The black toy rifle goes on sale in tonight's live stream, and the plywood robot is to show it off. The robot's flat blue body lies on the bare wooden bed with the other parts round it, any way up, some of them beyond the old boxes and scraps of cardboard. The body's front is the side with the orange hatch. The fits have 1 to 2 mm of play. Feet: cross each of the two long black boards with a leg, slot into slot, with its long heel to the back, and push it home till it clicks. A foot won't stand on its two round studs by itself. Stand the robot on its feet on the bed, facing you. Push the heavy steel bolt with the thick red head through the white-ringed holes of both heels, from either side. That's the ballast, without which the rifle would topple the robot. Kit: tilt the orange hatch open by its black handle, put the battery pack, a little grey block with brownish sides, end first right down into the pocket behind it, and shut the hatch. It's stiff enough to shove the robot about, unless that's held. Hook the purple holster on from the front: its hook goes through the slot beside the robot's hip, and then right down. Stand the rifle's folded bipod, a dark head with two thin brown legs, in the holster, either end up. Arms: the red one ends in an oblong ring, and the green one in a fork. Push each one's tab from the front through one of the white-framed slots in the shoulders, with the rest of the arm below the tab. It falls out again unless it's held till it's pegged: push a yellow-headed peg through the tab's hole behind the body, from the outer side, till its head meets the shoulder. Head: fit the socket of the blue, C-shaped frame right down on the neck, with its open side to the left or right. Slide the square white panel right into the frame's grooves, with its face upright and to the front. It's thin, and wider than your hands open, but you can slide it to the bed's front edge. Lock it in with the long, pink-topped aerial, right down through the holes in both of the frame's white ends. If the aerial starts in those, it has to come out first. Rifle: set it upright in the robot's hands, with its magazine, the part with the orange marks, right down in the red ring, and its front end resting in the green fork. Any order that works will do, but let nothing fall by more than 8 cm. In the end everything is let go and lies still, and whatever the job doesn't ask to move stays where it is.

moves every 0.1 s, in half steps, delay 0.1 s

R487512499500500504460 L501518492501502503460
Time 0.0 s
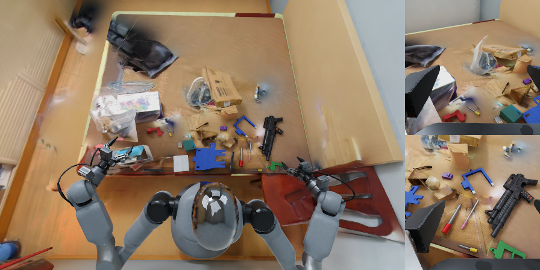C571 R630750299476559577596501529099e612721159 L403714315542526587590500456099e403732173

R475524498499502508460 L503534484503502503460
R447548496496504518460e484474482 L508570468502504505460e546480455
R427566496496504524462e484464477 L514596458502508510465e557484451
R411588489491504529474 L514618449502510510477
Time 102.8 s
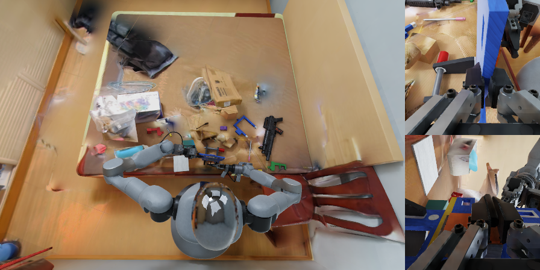C571 R513822300401500516499400493010e628751250 L507817314586550488485503401008e383731272

R499498506 L500502489
R500500500 L500502489
R500500496 L500502489
L501500492
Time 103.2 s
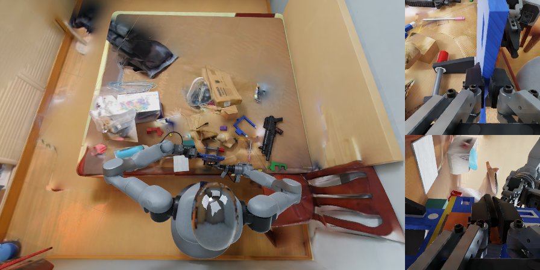C571 R512822300401500517499400492010e628751250 L507817314586550488484503401008e383731272

L501500494
L501500494
L501500494
L500500496
L500500496
L500500496
L500500496
R499500502500502500540 L500500496500502500514
R499500502500502500540 L500500496500502500514
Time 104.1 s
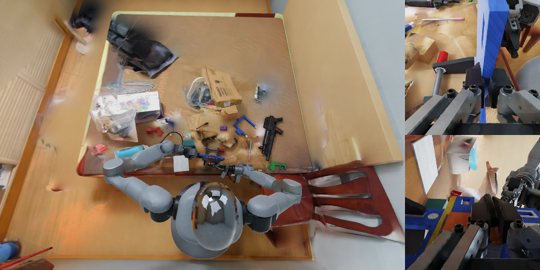C571 R513822300402500518499400491013e629751249 L507817313586550487484502401009e383731272

R498502495498498499540 L499500497500500500511
R495506487498496499540 L498500505
R514504484498496499535 L483492510
R530504481498498499523 L466484513
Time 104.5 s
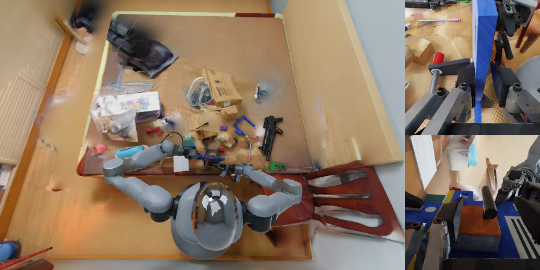C571 R513821302402499519499400491068e629750249 L507817311586549486483502402021e383731272

R555508479498498499509 L446472518
R567510473 L436464520
R587504486487508499500 L440468513490490489500
R598492500476520500500 L446474502477484479500
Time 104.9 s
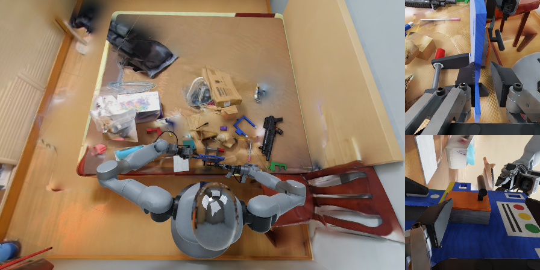C571 R526820301402499521499400491084e633746246 L497811312587547485483500401021e379726267

R605476514468532503500 L450496493468478475500
R603464524463540505500e545434433 L458504492462474472500e495522467
R593466528458540505500e539432436 L462510492457474470500e502536470
R578470532457540507500 L464506506457472468500
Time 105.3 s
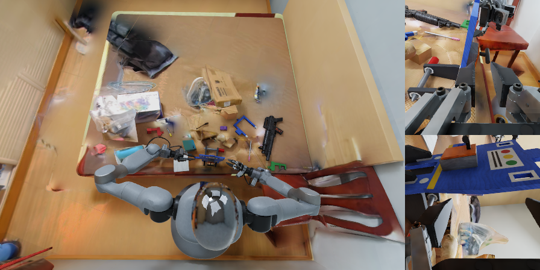C571 R549815308411505546502401515084e642734236 L490807308597523489495476403021e378728262

R556476536457540507500 L466508513459472469500
R543484532457540507500 L465510515459472469500
R528488535457538509500 L467512520457472468500
R519492535455538508500 L469512521457474468500
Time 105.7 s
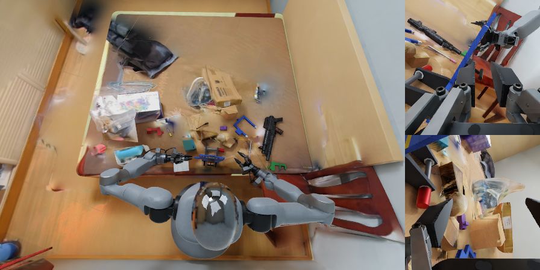C571 R565812319431520569516411542084e647720229 L484805310600495506502446416021e380736258

R511492540457538509500 L468510523459474469500e516548468
R505490544457536509500 L467510525457474468500e515546461
R499494546457536509500 L468508527457472468500
R498494549458538510500 L471506526457474468500
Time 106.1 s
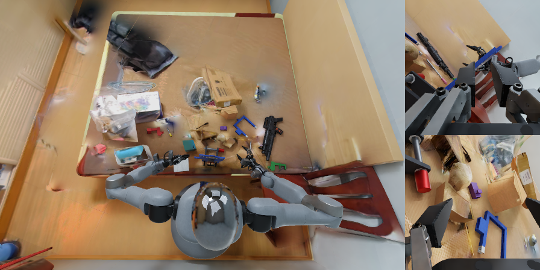C571 R572813330453543577537430561084e649713228 L479805314592475529498422438021e383745253

R491500551458538510500 L472504525457476468500
R487502553460538511500 L473504525458476466500
R482504560462538512500e483570529 L475502526458474466500e508522449
R480510564462540512500e472588544 L477502527456474465500e506518443
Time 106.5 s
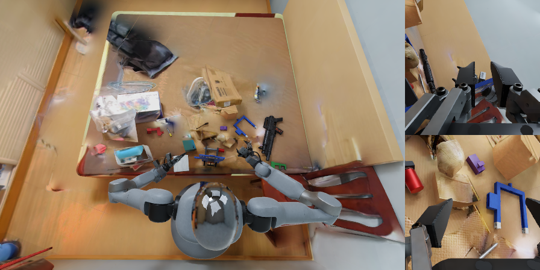C571 R574815340474565571561454565084e647718232 L473806320577467554485408464021e385750247

R478518565466540511500 L475500531460476467500
R479522567472536509500 L482498531465480471500
R475530566475536511500 L483498534468482473500
R474536567476538509500 L485498533468482473500e500502465
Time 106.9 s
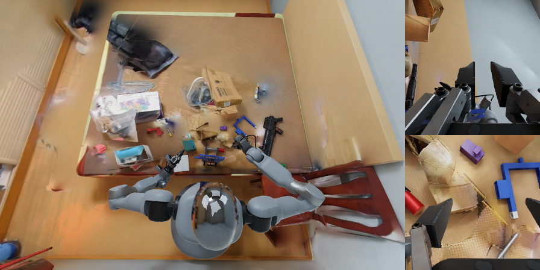C571 R570819352486580558582476553084e640734245 L468806326558469576467407487021e386752239

R472550568476538505500 L484498541466482474500e500502461
R463558573475540506500 L484494545467480472500
R453570580476544509500 L485492548470482474500
R448578586479548508500 L490494548474484475500
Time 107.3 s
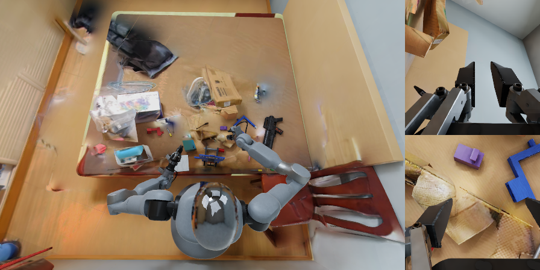C571 R562829366495589544595491529084e628736270 L464807334540480589449414504021e386752233

R454574578482544507500e389536591 L493494536481490483500e508508468
R463564564483538508500e399514580 L496494524487494490500e511510461
R489546550488526501500 L492498512494496495500
R493534534494518499500 L497496507
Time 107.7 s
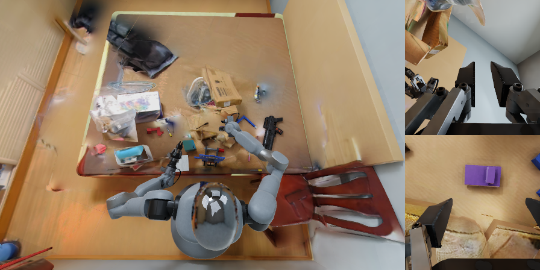C571 R551841380499595532600500501084e608743287 L463806340532488594439422511021e387753228

R500520515496510498500 L498500504e507508484
R502508505e492488514 L498502504e507508484
R504504502e502486510 L497502503
R504504500 L498500504
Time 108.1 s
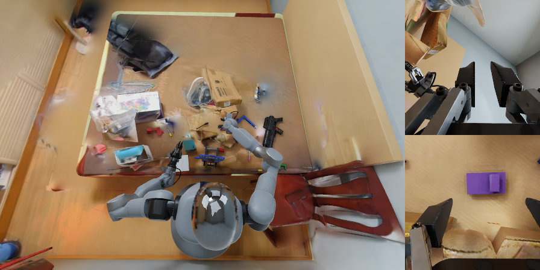C571 R550844383501595530600501495084e602744291 L463806341531488594438422511021e388754226

R503506497 L498500504
R501506498 L498502504
R499506497 L498502504
R499506497
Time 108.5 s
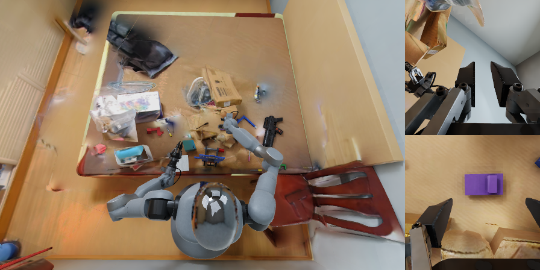C571 R551844383501595530600500495084e602743292 L463806341531488594438422511021e388754226

R499506497 L498500504
R499506497 L497500503
R499506497
R498504499
hold
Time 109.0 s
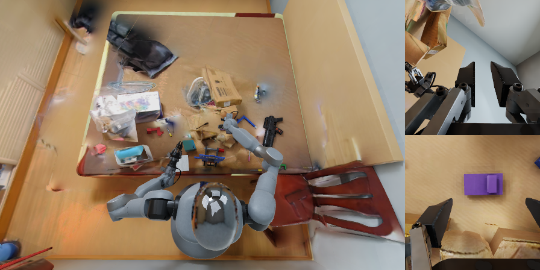C571 R551844383502595530600500495084e602743292 L463806341531488594438422511021e387754226

hold
hold
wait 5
R500514504
R500530509
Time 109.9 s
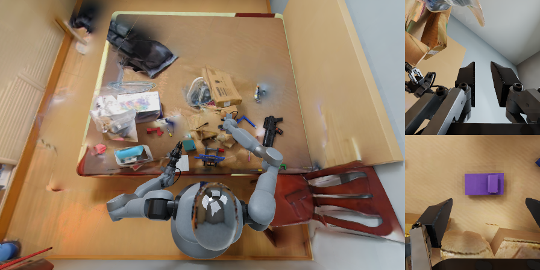C571 R551845383502595530600500495084e601743292 L463806341531488594439422511021e387754226

R504546511
R507552514501500498500e471494520
R508548512e471490522
R513540515
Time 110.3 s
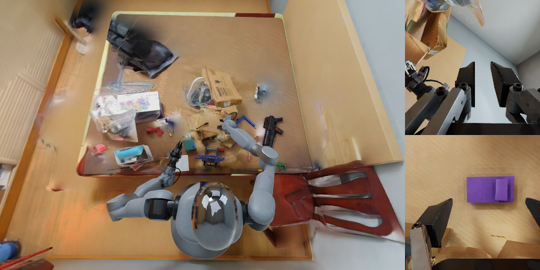C571 R550854385501595531600501496084e596744294 L463806341531488594439422511021e387754226

R511532516
R508528512
R506518505
R505506502e495492506
